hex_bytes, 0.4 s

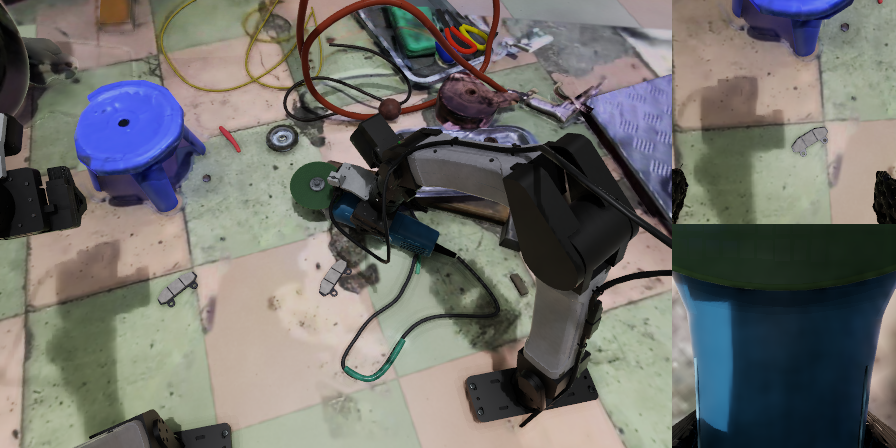R 60 744 406, -22 97 11, 44 0 90, 59. L -356 453 258, -8 88 47, 98 -2 20, 94. Camera 772, 0 88 47, 100 1 0

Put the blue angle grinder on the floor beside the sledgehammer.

7D97D56BC7D4791932AE9800800800800800800000
